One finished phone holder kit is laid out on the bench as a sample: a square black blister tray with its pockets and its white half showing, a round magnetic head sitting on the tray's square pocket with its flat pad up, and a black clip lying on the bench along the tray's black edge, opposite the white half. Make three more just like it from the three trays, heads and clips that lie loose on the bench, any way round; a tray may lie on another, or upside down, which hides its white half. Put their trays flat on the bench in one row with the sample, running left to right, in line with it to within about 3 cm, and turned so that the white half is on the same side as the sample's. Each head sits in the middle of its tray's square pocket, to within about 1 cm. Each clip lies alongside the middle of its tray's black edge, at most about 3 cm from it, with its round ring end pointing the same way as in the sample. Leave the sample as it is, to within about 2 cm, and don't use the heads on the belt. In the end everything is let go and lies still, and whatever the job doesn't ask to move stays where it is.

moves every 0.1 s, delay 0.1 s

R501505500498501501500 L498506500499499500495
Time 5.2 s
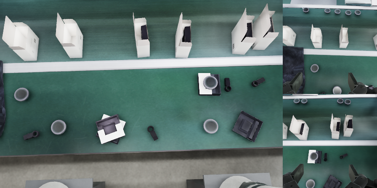C574 R599622305499589546600501501089e588572155 L414618302499588548600499505089e440570153

R502510501497502502500 L496512500497499499495
R505523502492505504500 L490530501493497498495
R508535504488508506500 L484545503489496497500
R511552503483511509500 L477566503484493496500
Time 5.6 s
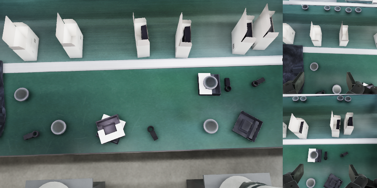C574 R599625305498590543600502499089e589569158 L414622301500590545600498505084e440568155

R514565503479514510500 L472580503481492495500
R513576498476516510500 L471590498478491496500
R512582494475518510500 L472594494477490496500
R509588485474518509500 L475595485476490497500
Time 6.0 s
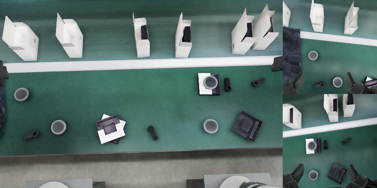C574 R601644303494597524599509486089e589558170 L409644299503596528599493513083e439557168

R507592478474519508500 L478595479476490497500
R503598467474519506500 L482595469476490498500
R500603459474519505500 L485595462476490499500
R497605454475517504500 L490594455476490500500
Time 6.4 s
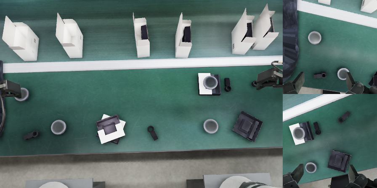C574 R602671295489599499594510468089e590547193 L405672292507600506597492523083e434546191

R496605451477516503500 L493593450477490500500
R498589459481514501500 L495583455481492501500
R499574467484511500500 L495574462484493501500
R500548482490507500500 L495551476489495501500
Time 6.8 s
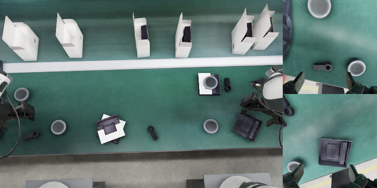C574 R601699280485597479588504453089e592543220 L405697277509598485595496532083e428543214

R500527494495504499500 L495533487493497502500
R501511504 L494516497496498502500
R501502509 L493506503
R500498509 L494501505
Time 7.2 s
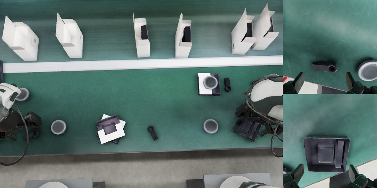C574 R601709275485595472586499450089e592545236 L405708271510597477594499535083e424544229

R499498508 L494499505
R499498506 L495499504
R499499503 L495499503
L496500503
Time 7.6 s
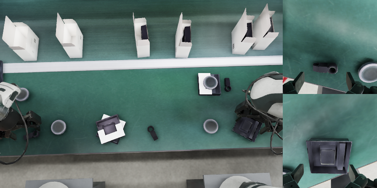C574 R601709277485595473586500449089e592545236 L404708272509597477593499536083e423544230

L497500502
hold
hold
hold
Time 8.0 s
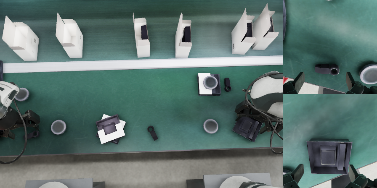C574 R601708277484595473586500449089e592545236 L403708272508597477593500536083e423544230

hold
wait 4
R501500499 L500500498501502500500
R503500500 L501500497501504500500
R504502501500501501500 L500502497501505500500
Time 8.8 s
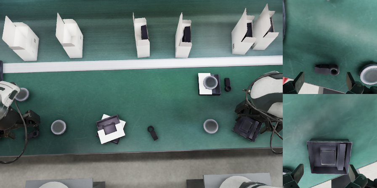C574 R601708277484595473586500449089e592545236 L403708272508597477594501535083e423544230

R506504502 L501505496501506499500
R506510503 L501512497500505499500
R506517503 L501518497500505499500
R505521502 L501521497500504499500
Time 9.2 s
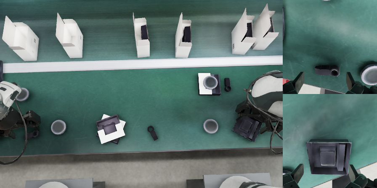C574 R601709278483595474585501447089e592545237 L403709272507597477594501533083e423545232

R504524501 L500522497500504499500
R502520500 L500517498500503499500
R501516500 L499512500500503499500
R500511501 L500507500
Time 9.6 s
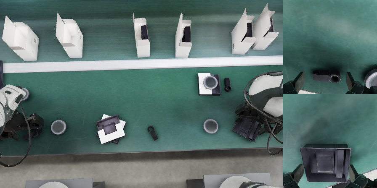C574 R602714277483595474585501447089e592547243 L404714271507597476595501532083e421547238

R500507502 L500504500
R499505503 L500502500
R499504503
R499503503 L500500501501502499460
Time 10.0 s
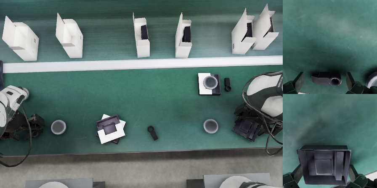C574 R603715277483595474585500447089e592548246 L404716271506597476595501532083e420548241

R499503502 L500500501501502499460
R500503502 L500499500501502499460
R500503501 L500499500501501499465
R501502500 L500495499501500499475
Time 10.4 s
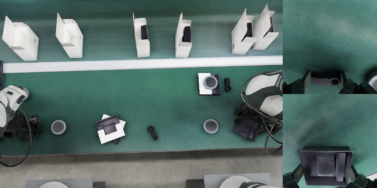C574 R602716277483595474585500448089e592548247 L403716272506597477596501530059e420548241

L501491498500499499481
L504481501501502499481
L507472503501505499481
L521468511503516499490
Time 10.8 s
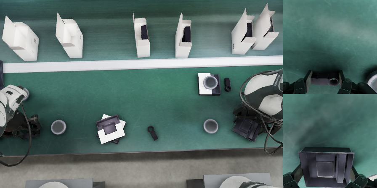C574 R602716277484595473586500448089e592548248 L403715272506597477596500528056e421547239

L535468518504527498490
L556474529506543499490
L570481535506555499490
L578487540505563500490
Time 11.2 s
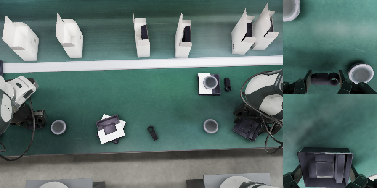C574 R602716277483595473585500448089e592548248 L412708281502598482600498500056e426545233

L580492545505567502490
L579494551503569503490
L578497554502570504490
L576500555499568506490
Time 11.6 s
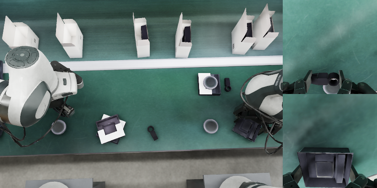C574 R602716277483595473585500448089e592548248 L436705294491599490577501436056e433545234

L574502554496567508490
L562507546494557509490
L552510541494548510490
L533518529495533508490
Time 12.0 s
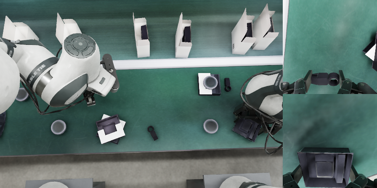C574 R602716277483595473585500448089e592548248 L458704309482598500522504403056e438548243

L518524520496521507490
L506526511497511505490
L499525507498506505490
L496517505499503504490
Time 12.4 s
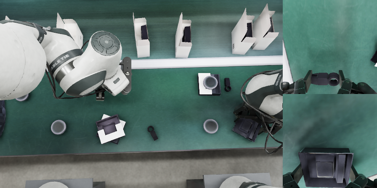C574 R602716278483595474585501448089e592548247 L466710314479598501499501400056e441553253

L497510505500501503490
L498504505
L498500505502500503490
L498499505502500503490
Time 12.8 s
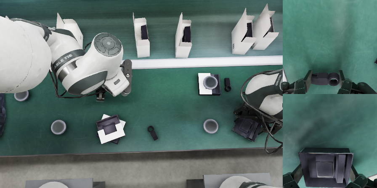C574 R602716278483595474585501448089e592548247 L465714315478598499498498400056e442556257

L498499504502500503490
L499499503
hold
hold
